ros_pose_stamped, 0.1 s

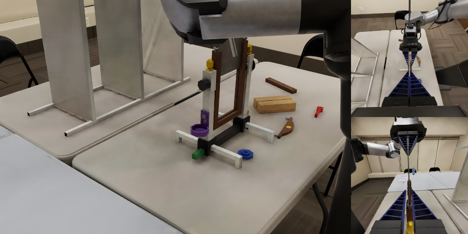R 379 -73 357, 3 100 4, 100 -3 0, 17. L 381 -14 457, -1 -74 -67, -100 2 -1, 3. Camera -206 912 640, 58 -68 -45, -76 -65 0
right_pose: {position: {x: 0.3788, y: -0.0728, z: 0.3572}, orientation: {x: -0.497, y: -0.483, z: -0.519, w: 0.501}}
right_gripper: {position: 0.0170}
left_pose: {position: {x: 0.3810, y: -0.0144, z: 0.4572}, orientation: {x: 0.637, y: -0.655, z: 0.286, w: 0.289}}
left_gripper: {position: 0.0025}

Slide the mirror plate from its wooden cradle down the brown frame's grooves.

right_pose: {position: {x: 0.3790, y: -0.0823, z: 0.3573}, orientation: {x: -0.498, y: -0.483, z: -0.519, w: 0.500}}
right_gripper: {position: 0.0175}
left_pose: {position: {x: 0.3811, y: -0.0144, z: 0.4573}, orientation: {x: 0.637, y: -0.655, z: 0.286, w: 0.289}}
left_gripper: {position: 0.0000}
